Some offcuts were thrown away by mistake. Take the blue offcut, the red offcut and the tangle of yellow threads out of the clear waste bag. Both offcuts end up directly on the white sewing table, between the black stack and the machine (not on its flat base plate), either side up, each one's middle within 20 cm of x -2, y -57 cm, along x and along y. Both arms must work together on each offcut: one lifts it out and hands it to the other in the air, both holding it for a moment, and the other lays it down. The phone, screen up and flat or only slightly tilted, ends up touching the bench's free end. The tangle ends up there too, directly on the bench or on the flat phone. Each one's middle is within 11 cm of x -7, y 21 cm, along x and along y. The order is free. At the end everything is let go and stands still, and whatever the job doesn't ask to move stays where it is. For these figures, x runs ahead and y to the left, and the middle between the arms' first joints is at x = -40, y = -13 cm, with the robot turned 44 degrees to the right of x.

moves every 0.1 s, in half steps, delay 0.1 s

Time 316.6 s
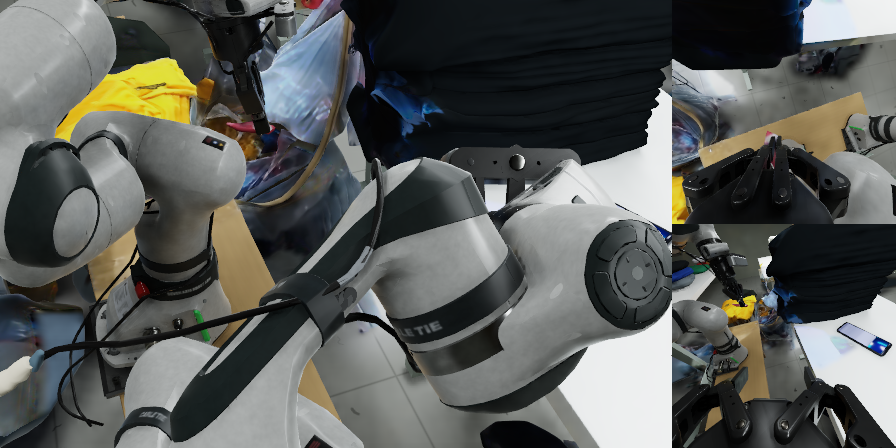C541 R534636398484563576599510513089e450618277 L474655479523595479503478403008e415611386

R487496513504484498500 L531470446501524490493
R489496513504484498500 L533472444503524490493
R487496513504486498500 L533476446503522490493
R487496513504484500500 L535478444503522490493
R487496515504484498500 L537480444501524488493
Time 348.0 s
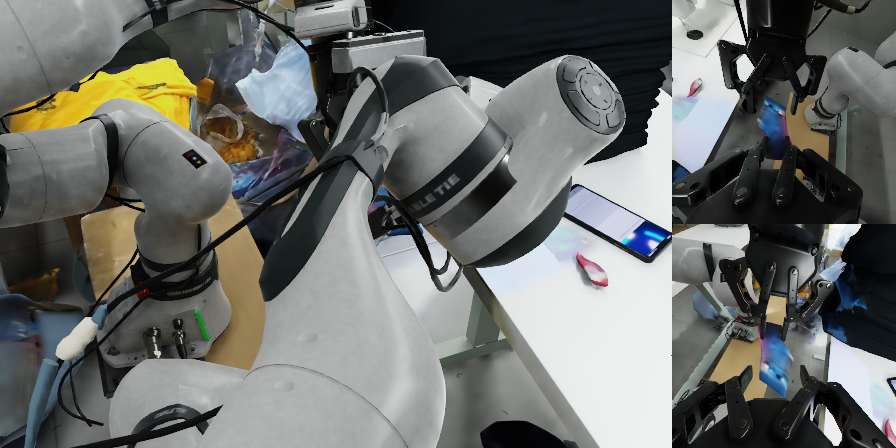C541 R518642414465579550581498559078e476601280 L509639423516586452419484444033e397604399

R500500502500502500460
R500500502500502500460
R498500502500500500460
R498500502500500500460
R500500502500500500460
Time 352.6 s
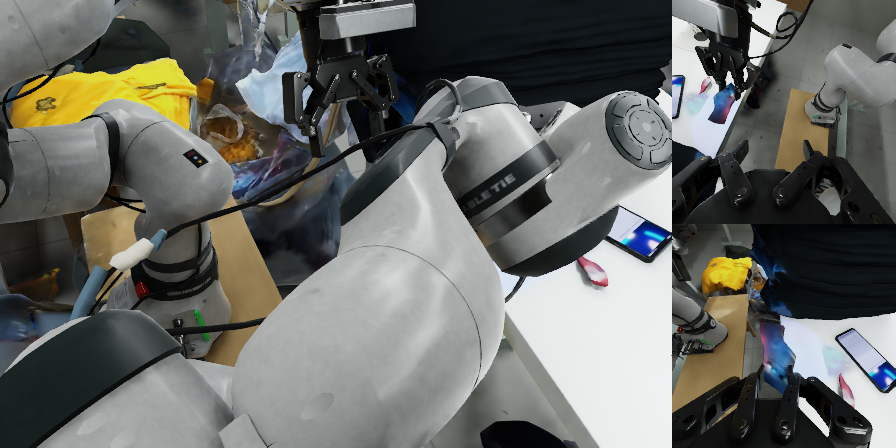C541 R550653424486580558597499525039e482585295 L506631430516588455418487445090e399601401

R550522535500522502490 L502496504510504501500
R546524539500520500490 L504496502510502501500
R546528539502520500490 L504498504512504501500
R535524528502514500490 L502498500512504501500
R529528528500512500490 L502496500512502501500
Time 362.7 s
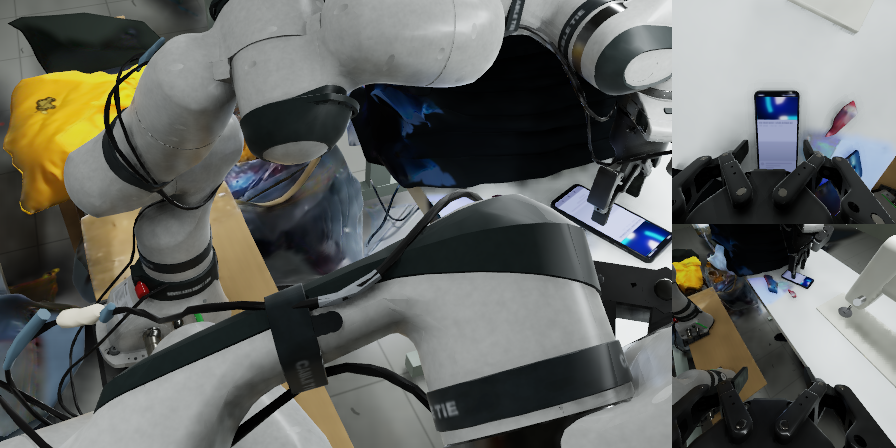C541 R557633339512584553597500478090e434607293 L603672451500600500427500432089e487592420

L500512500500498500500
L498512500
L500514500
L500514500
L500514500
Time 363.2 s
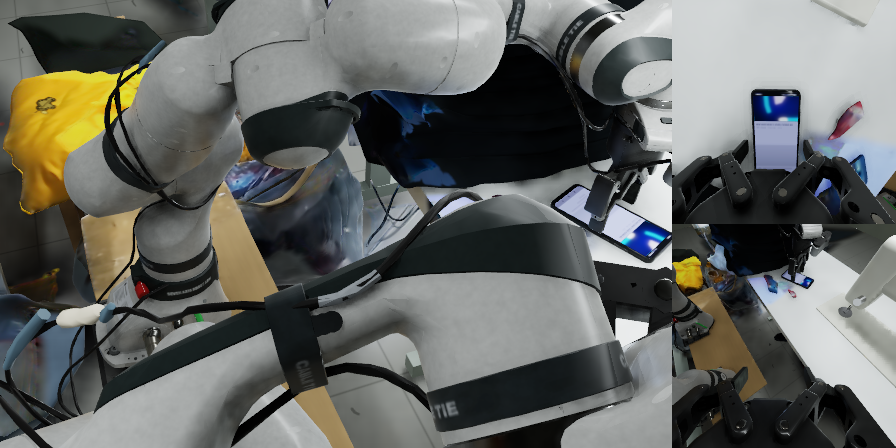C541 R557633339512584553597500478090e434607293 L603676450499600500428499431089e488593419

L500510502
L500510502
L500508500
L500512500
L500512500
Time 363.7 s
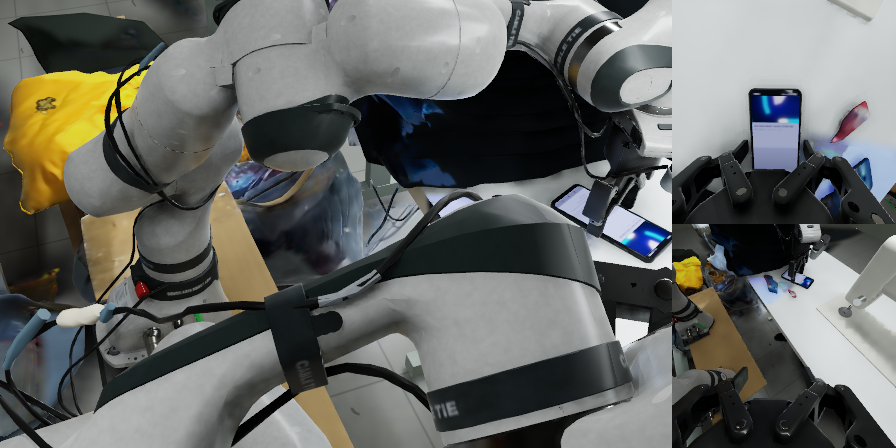C541 R557633339512584553597500478090e434607293 L602678451499600500428499431089e488594419

L500506502
hold
hold
hold
hold
L500500500500500500460
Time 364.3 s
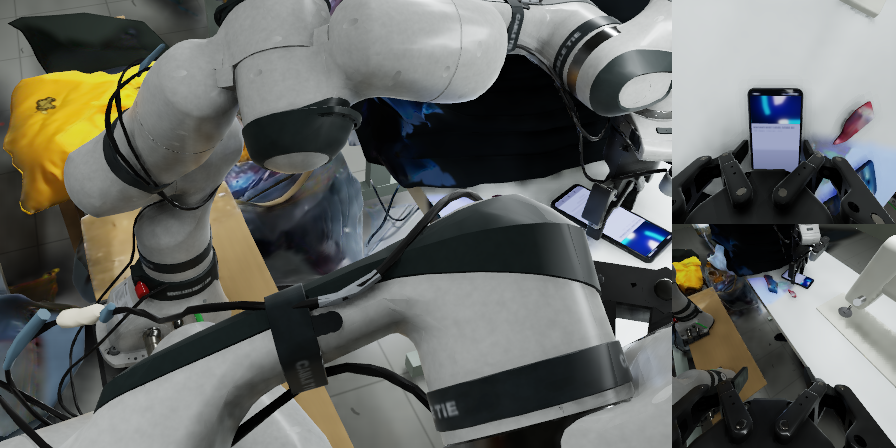C541 R557633339512584553597500478090e434607293 L603679451500600500428500431089e488594419

L500500500500500500460
L500502500500500500460
L496502498500500500460
L498502498500500500460
L498502498500500500460
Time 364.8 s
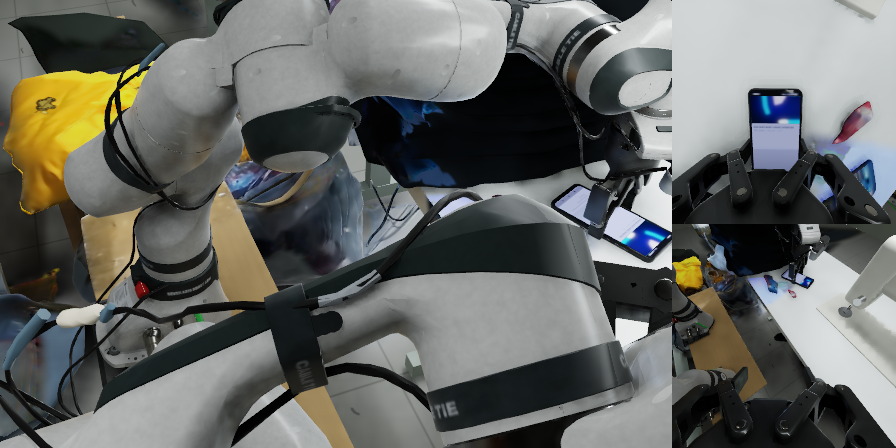C541 R557633339512584553597500478090e434607293 L603679451500600500428500431077e488594419

L498502500500500500460
hold
L494482498
L488464495
L476428493
L464410490
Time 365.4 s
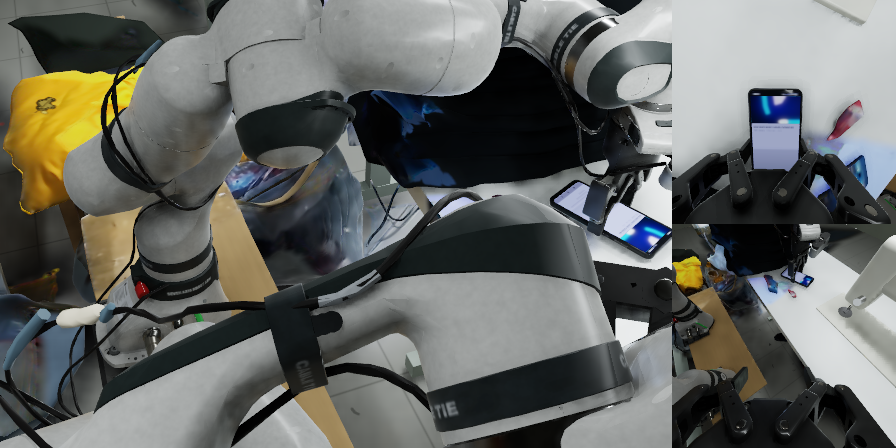C541 R557633339512584553597500478090e434607293 L601674450500600500427500431077e485591419

L447432487500504500490
L435466486502508498490
L431488486502508496490
L460488492
L458490494500504498490
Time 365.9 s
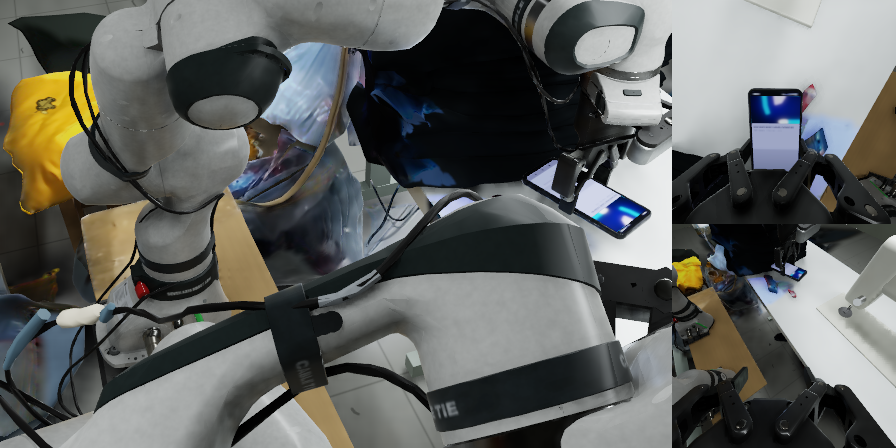C541 R557633339512584553597500478090e434607293 L587663446501600500424501435077e469581420

L448498493502508498490
L429500482500510496490
L452496489500506496490
L454494496500506496490
L444494491500508496490
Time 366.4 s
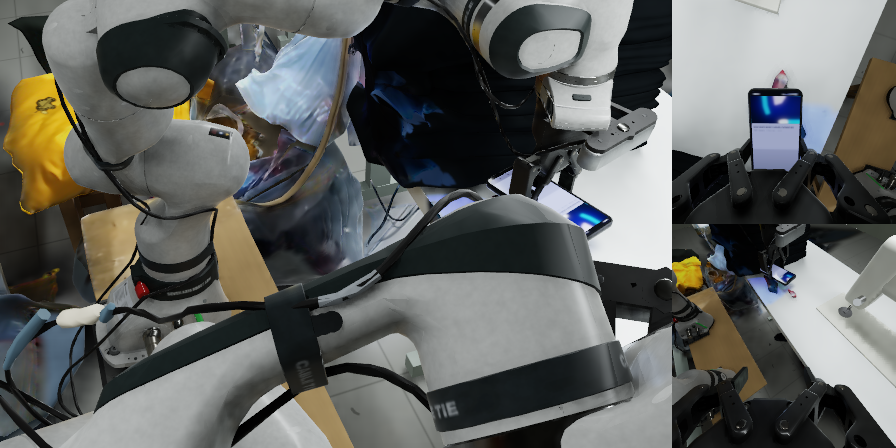C541 R557633339512584553597500478090e434607293 L574663443502600499420501440077e455576420

L429496484500510494490
L452496489502506494490
L454496492500506496490
L447496489500508496490
L431494486500508496490
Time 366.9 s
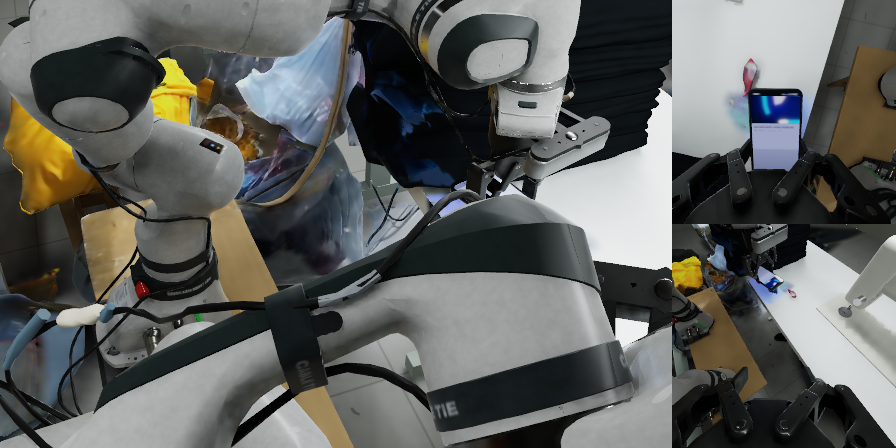C541 R557633339512584553597500478090e434607293 L559664440504600499416503446077e440578413

L451494487500506496490
L453494487498506496490
L446494491498508496490
L429494484500510494490
L451494485502506496490
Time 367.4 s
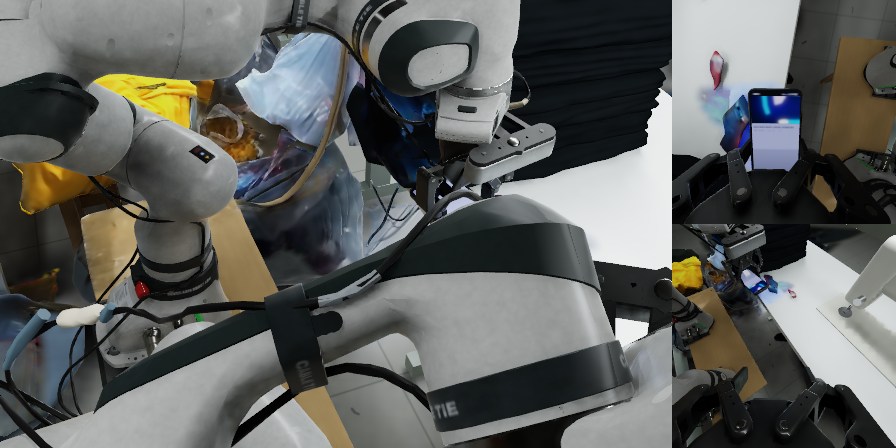C541 R557633339512584553597500478090e434607293 L543664437506600498412505452077e424584407

L454496490500506496490
L446494491498508498490
L429494486498508496490
L449494487500506494490
L454496498e439530509
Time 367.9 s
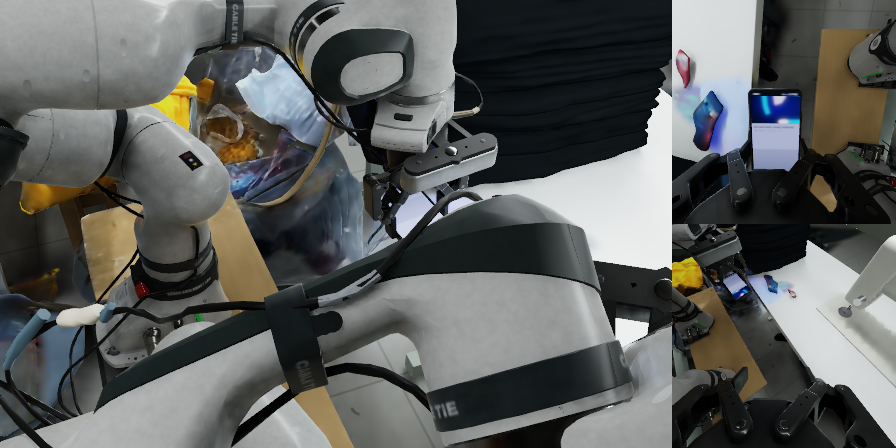C541 R557633339512584553597500478090e434607293 L528665433508600498409507459077e406593405

L446496507498502498490e437534513
L428496506498504496490
L448494501
L453496514500498496490
L450494527496496500490
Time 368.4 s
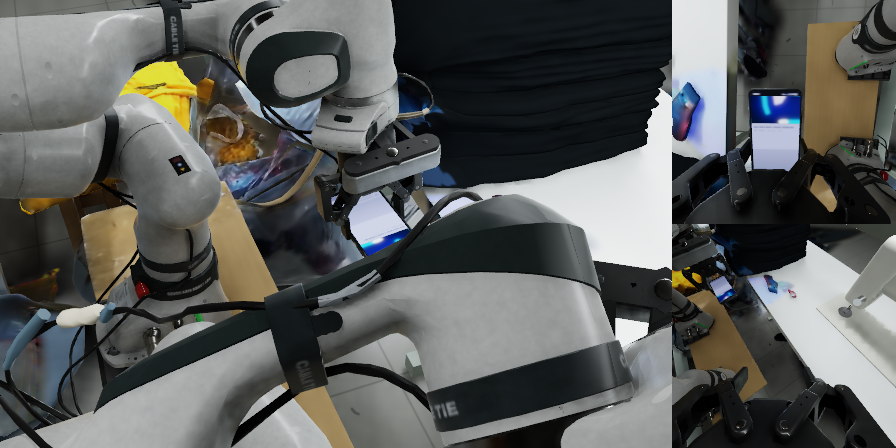C541 R557633339512584553597500478090e434607293 L513665434510599497409508460077e390603407

L436494535496496498490
L455496520
L462496528498494498490
L462494544496488500490
L453494560496488498490
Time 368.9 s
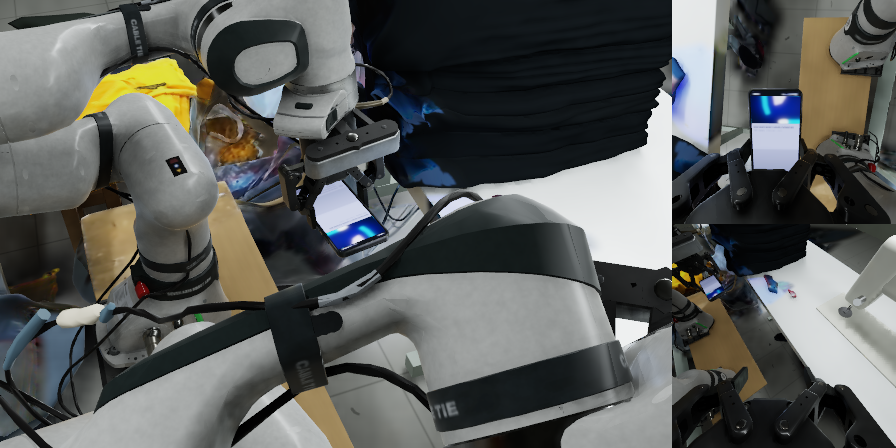C541 R557633339512584553597500478090e434607293 L501666442511599494411507455077e381613408

L466494536498492498490
L474494539498490498490
L475494553498486500490
L466496570496484500490
L476496545496490500490
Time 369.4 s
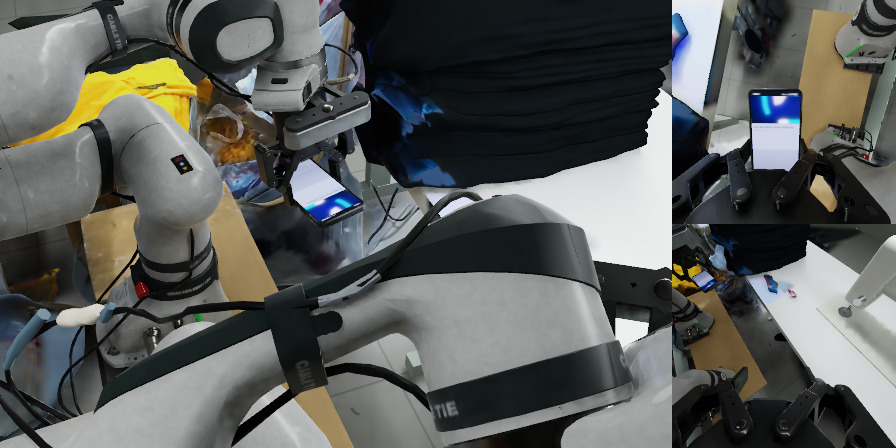C541 R557633339512584553597500478090e434607293 L492667456511599492417505445077e381619404

L478494543498488498490
L473498551498484500490
L466502566496482500490e527488479
L477498549496488500490e523486487
L478500545498488500490
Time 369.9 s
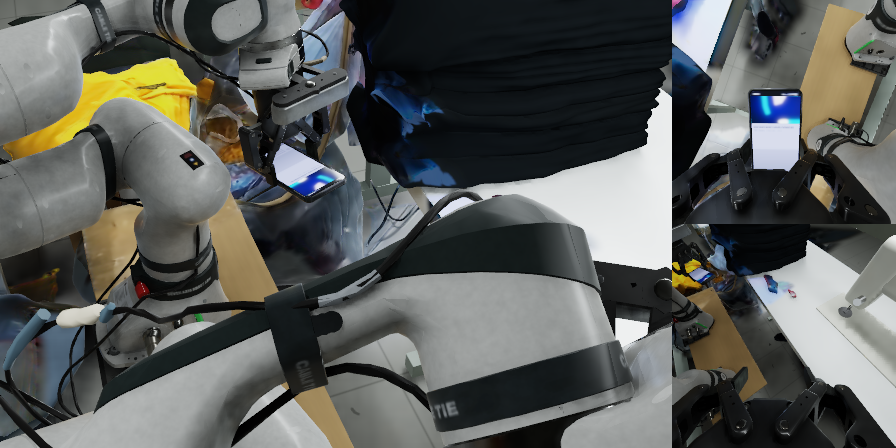C541 R557633339512584553597500478090e434607293 L485669469512599490424502435077e387618398

L471504551498484500490
L461508564498482500490
L473504547498488498490
L474506543498486500490
L467510546498482500490
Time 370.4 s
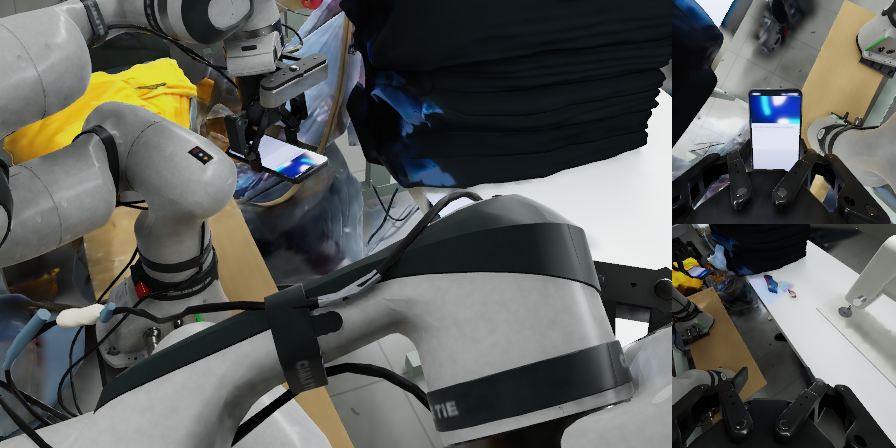C541 R557633339512584553597500478090e434607293 L477672481512599489434500425077e395613395

L459518560496480500490
L472508545498488498490
L470510540498488500490
L466516544500482500490
L455524554498480502490
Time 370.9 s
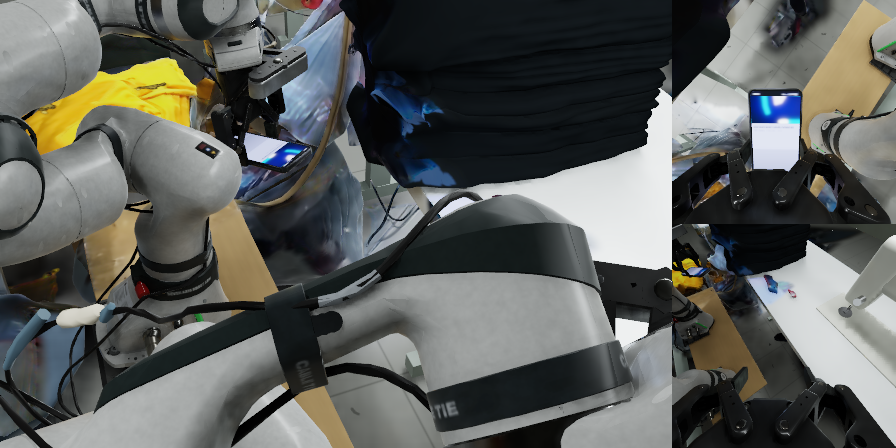C541 R557633339512584553597500478090e434607293 L469677491513598488446497416077e404606393

L468516540498488500490
L468514536498488500490
L462518542500482500490
L451528549500480502490
L466520536500486500490
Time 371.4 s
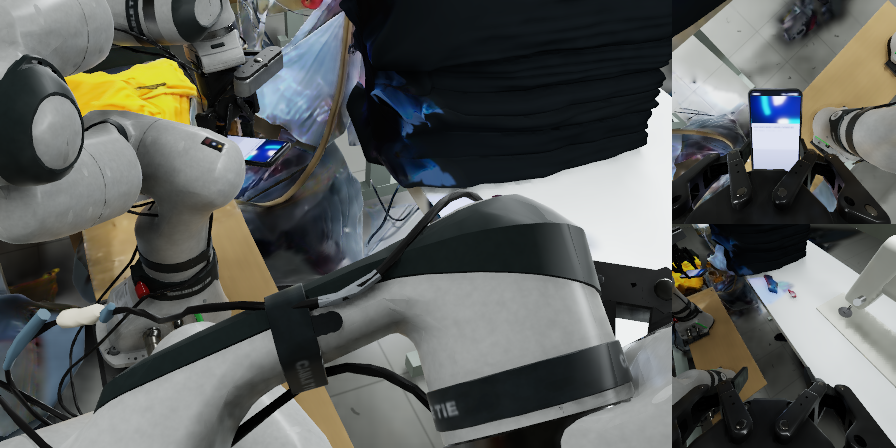C541 R557633339512584553597500478090e434607293 L459684502514598487459494409077e414596397

L468518534500486500490
L460520540500482500490
L447530549498480502490
L464520538498488502490
L466520534500488502490
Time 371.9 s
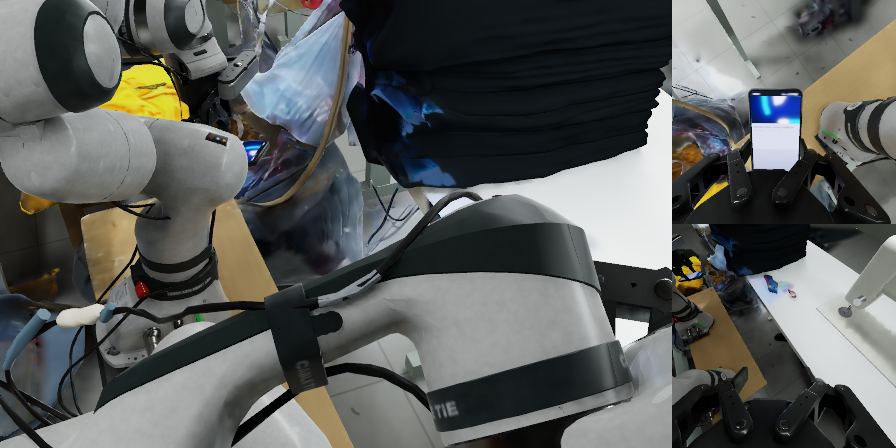C541 R557633339512584553597500478090e434607293 L449692510515598487473491404077e422584406

L458526534502482504490
L444538537502480504490
L462526528502486504490
L463524526504486504490
L454530528504482506490
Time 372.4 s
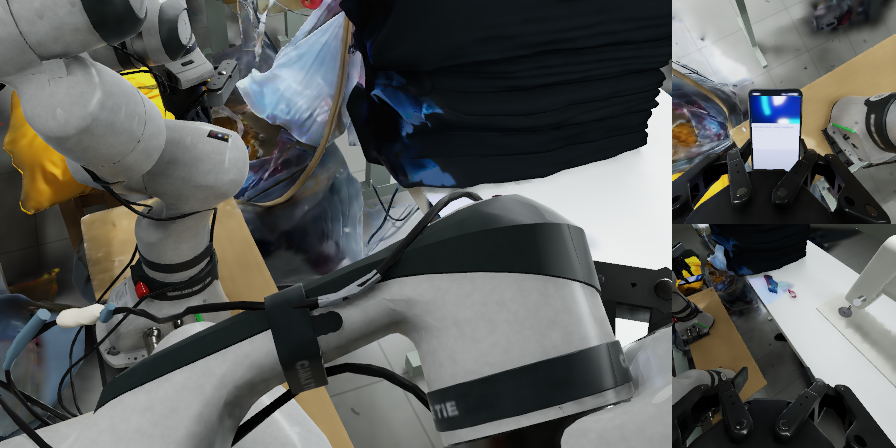C541 R557633339512584553597500478090e434607293 L439700517514598489487491401077e427576420

L442546529504482506490
L463532524504488504490
L463526522506486506490
L453532519506482508490
L441548519505482510490
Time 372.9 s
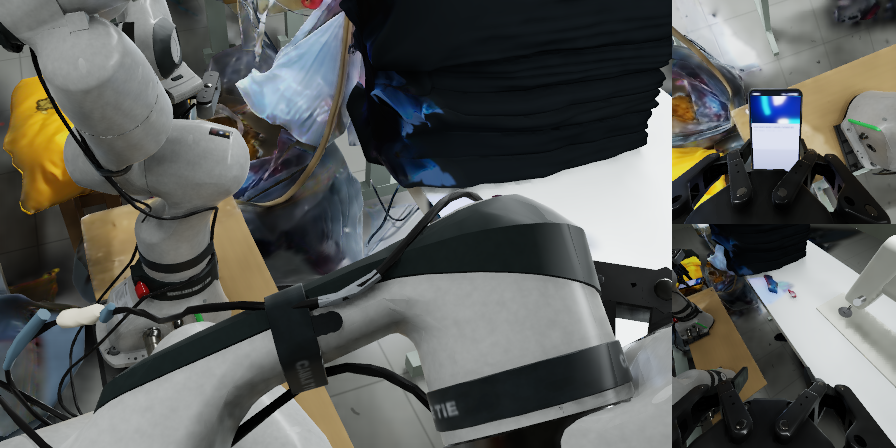C541 R557633339512584553597500478090e434607293 L429710521510599493501493400077e430571432

L459536518504488506490e495488558
L461530520506488506490e493492554
L455534520508484508490
L445550519507482510490
L461536516504488508490
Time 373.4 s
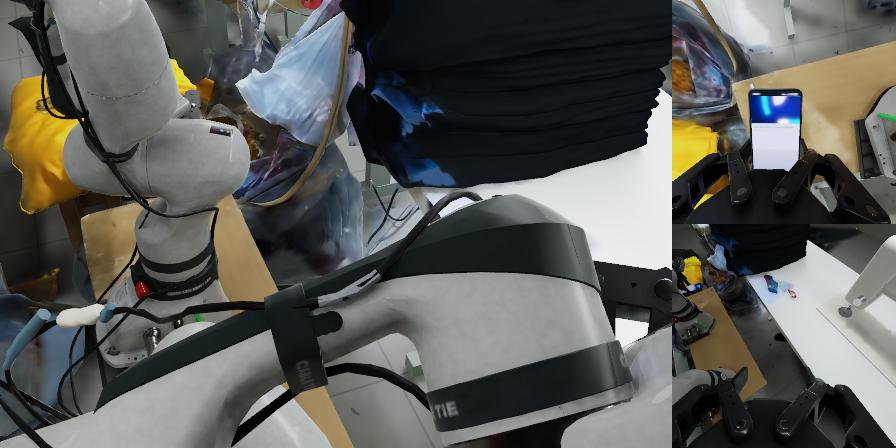C541 R557633339512584553597500478090e434607293 L418722524504600498515497401077e430568449

L475532515504494504490
L483532513
L485542509502496502490
L487534511
L491520516504496502490
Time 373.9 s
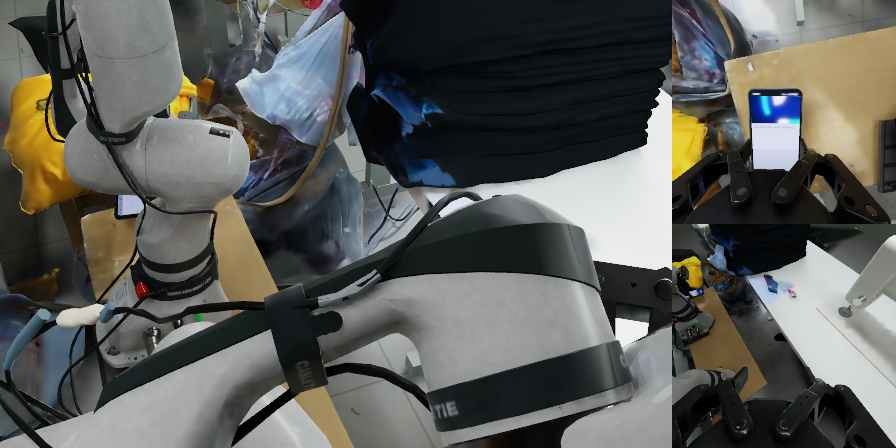C541 R557633339512584553597500478090e434607293 L413733525501600499520498402077e431569469

L491514512
L494512508
L498512508
L497510512
L495512510
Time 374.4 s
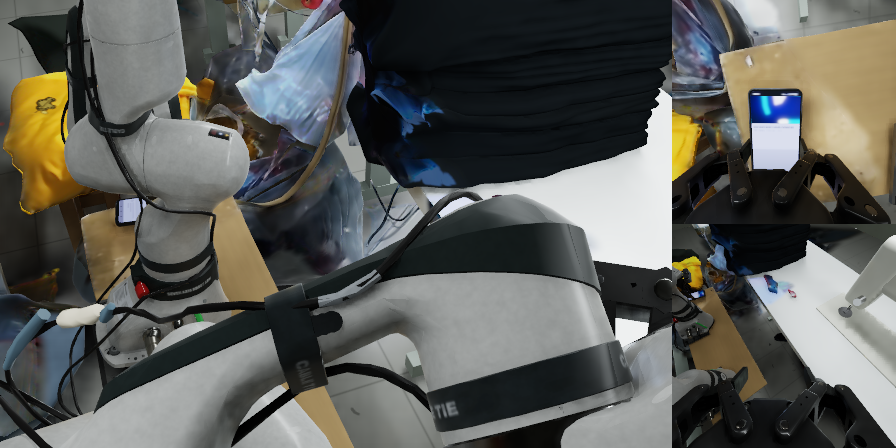C541 R557633339512584553597500478090e434607293 L412737525500600499522499402077e433571478

L493512510
L495508510
L497502512
L497496512
L495496510
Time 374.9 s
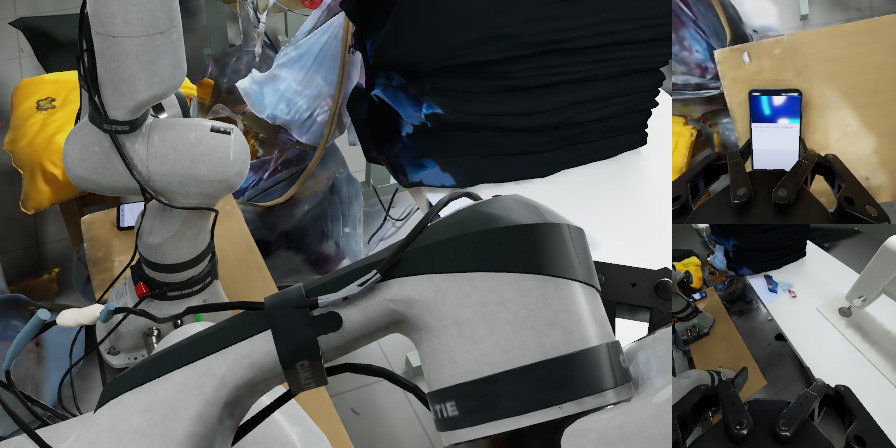C541 R557633339512584553597500478090e434607293 L412740525500600499522499402077e434573483

L496496508
L496496508
L498498506
hold
hold
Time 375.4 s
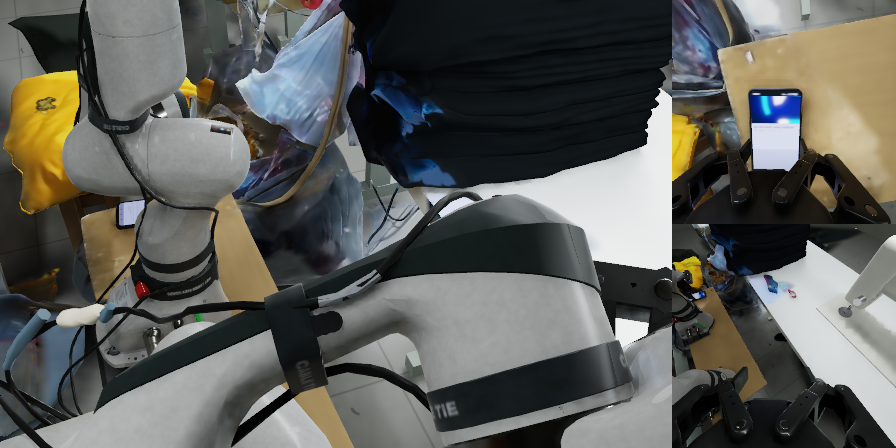C541 R557633339512584553597500478090e434607293 L411739526500600500522500402077e434573483

hold
hold
L500498500500500500514
L500498500500500500512
L500500500500500500512
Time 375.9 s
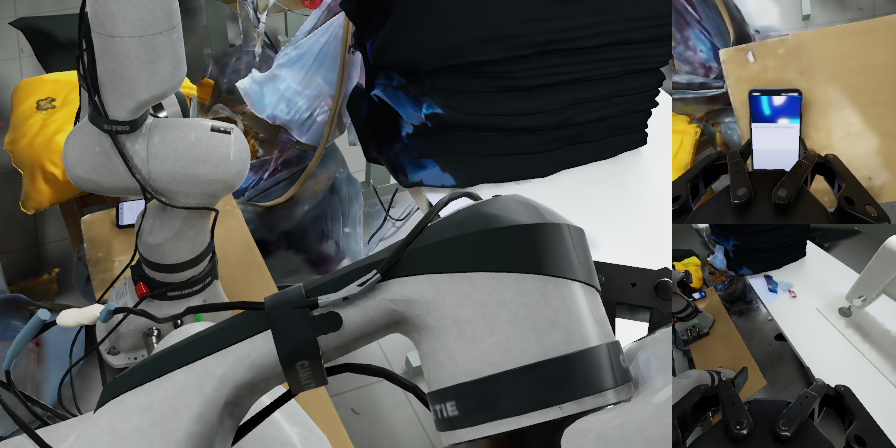C541 R557633339512584553597500478090e434607293 L411739526500600500522500402079e434573483

L502502498498500500507
hold
hold
hold
hold
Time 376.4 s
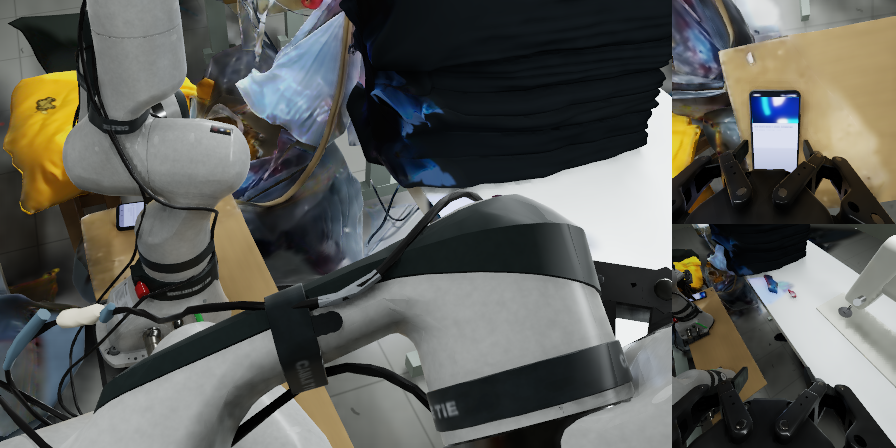C541 R557633339512584553597500478090e434607293 L412739526500600500522500402089e434572482

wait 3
L500488500
L500476500
L508450504
L510434507500498500500
L521438525500492502500e477482407
L530450544498488504500e497492448
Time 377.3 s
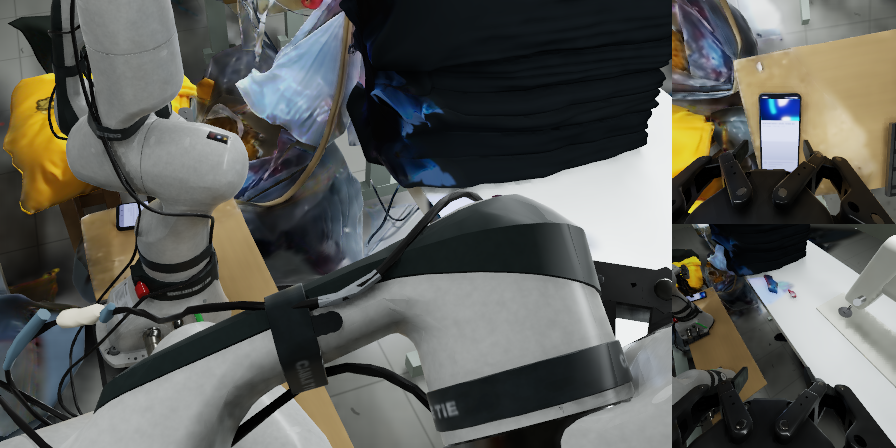C541 R557633339512584553597500478090e434607293 L413730529500600500523500403089e431569470

L532472544498490504500
L533482548498490504500
L531480548498488504500
L535480552496488504500
L537484554498488502500
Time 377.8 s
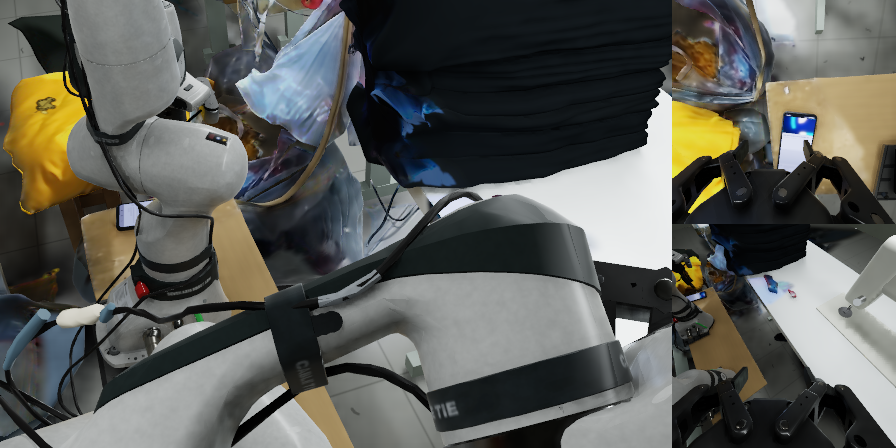C541 R557633339512584553597500478090e434607293 L421722541496600499533500406089e432568466

L535488556500486500500
L533488552500486500500
L535496554500482500500
L535502558504478498500
L533506556504480496500
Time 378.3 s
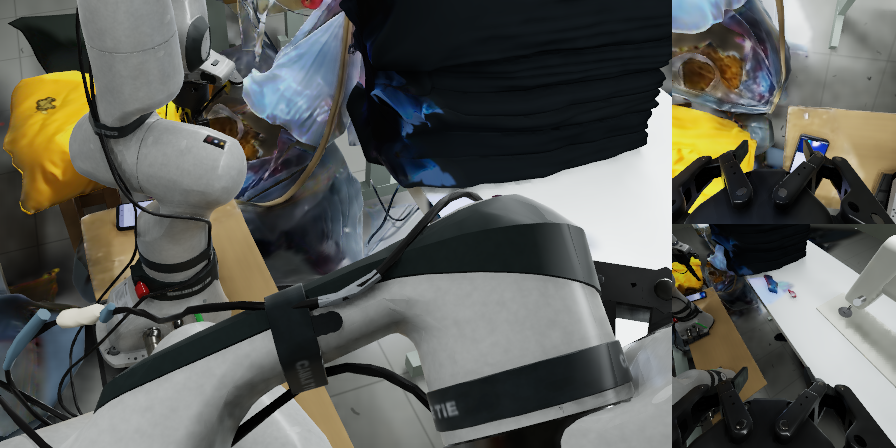C541 R557633339512584553597500478090e434607293 L429720556496600499547501411089e437570474

L529514556508478492500
L529522558511474491500
L522522541508480492500
L522528541509480490500
L521530549513472487500
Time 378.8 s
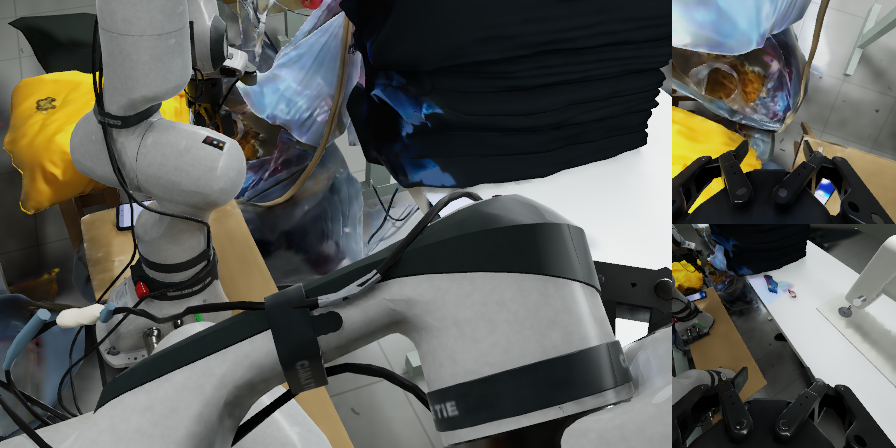C541 R557633339512584553597500478090e434607293 L436724569501600506564504423089e443574486

L514526533509484490500
L516524529508486492500
L514514533511480491500
L514524535511482491500
L511520519504492496500
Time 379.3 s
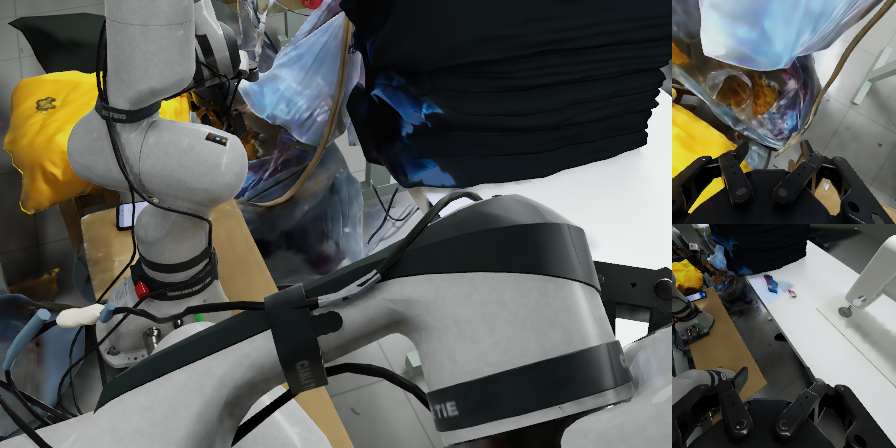C541 R557633339512584553597500478090e434607293 L439730578507598516578505437089e445578494

L509508519504492496500
L507506516504490494500
L509512519506490494500
L507512514504492496500
L507506512504494496500
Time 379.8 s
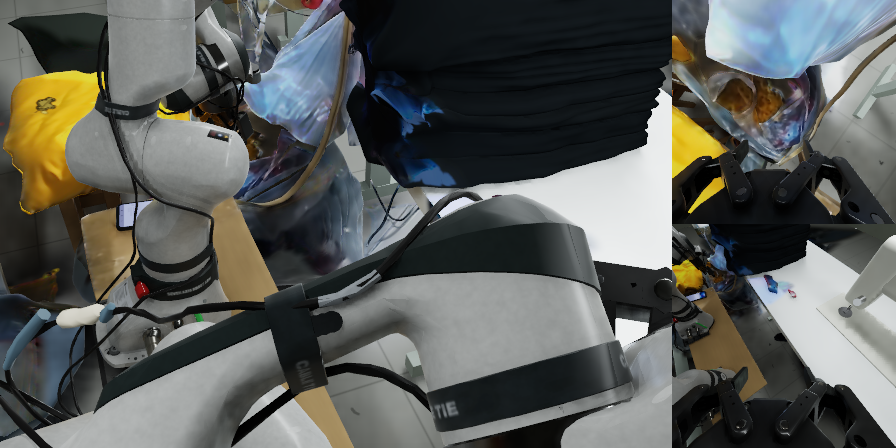C541 R557633339512584553597500478090e434607293 L441734583509597520583504444089e444582500

L507504512504494496500
L505508514504494496500
L507510512502494496500
L505504510
hold
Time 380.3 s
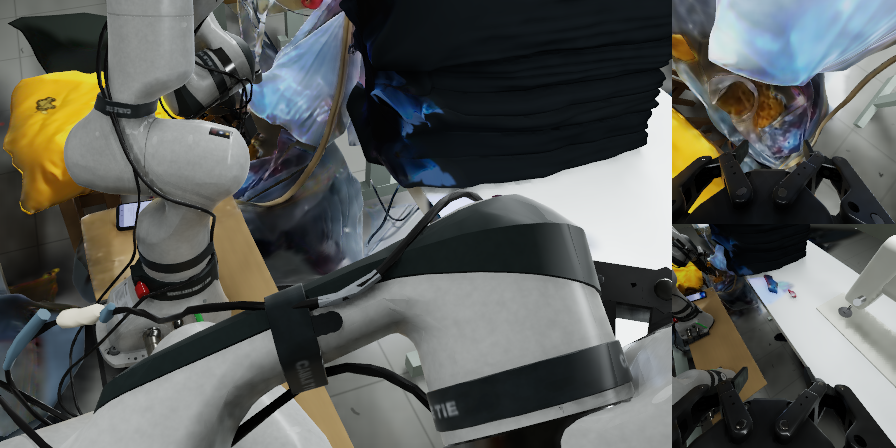C541 R557633339512584553597500478090e434607293 L443736586510597523586503449089e443584503

hold
hold
hold
L504506506504494498480
L503512514506488496480
L506528528510478495482
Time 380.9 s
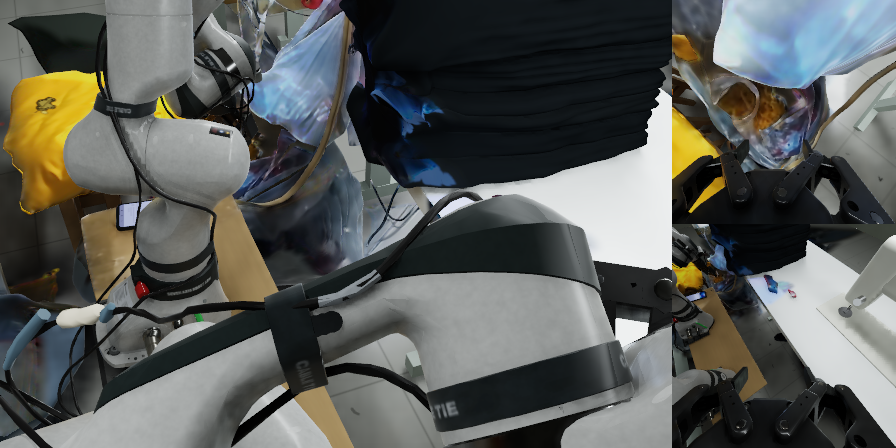C541 R557633339512584553597500478090e434607293 L443737587510596525588503452083e441586505

L508536538512470493492
L510544545515468491500
L508546542515470491500
L504544538512476495500
L504540528508484496500
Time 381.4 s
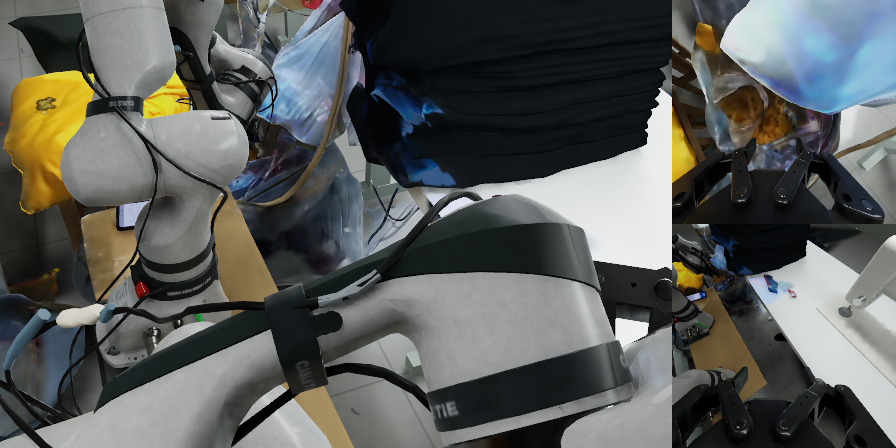C541 R557633339512584553597500478090e434607293 L444746596509592538597501477069e427598517

L511524517504492498500
L507514514
L499518510
L502524508
L500516506
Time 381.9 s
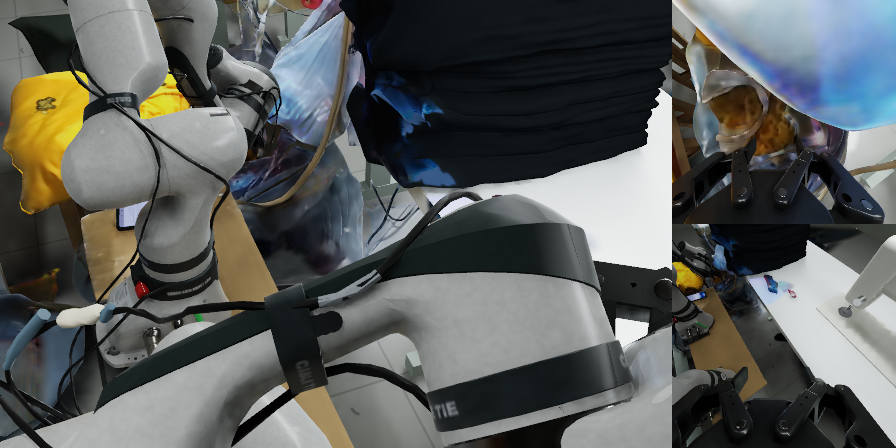C541 R557633339512584553597500478090e434607293 L445753600508591541598500482069e420608522

L502510506e514502505
L502510506e516502505
L502516504
L502514504
L500516506
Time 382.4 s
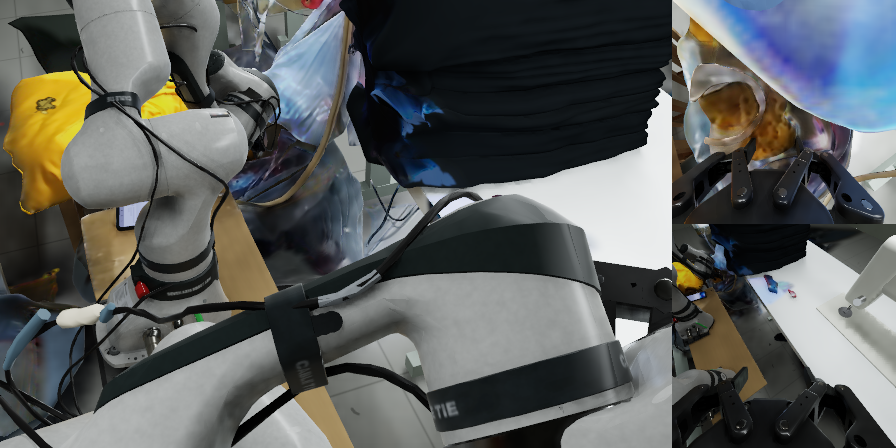C541 R557633339512584553597500478090e434607293 L446756601508591541598500482069e421611524

L500510504
L500504502
hold
hold
hold
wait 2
